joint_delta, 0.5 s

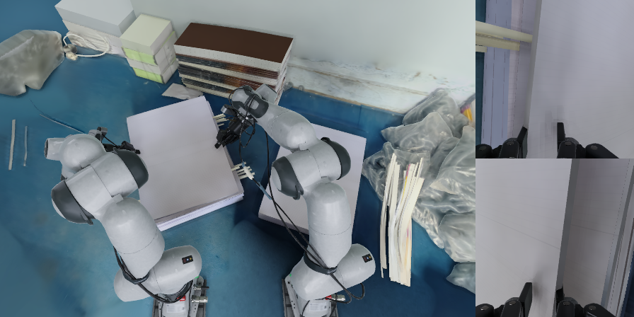R joints 19 37 -1 -91 49 109 -35, 561 106 160, -35 63 -69, 31 -62 -72, 28. L joints 18 23 24 -115 -57 110 47, 522 489 158, 33 -60 -72, 32 -65 69, 31. Camera -86 21 1237, 47 0 -88, -1 -100 -1

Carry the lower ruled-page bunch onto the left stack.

R501507500514501507514472 L504494502496490473521469
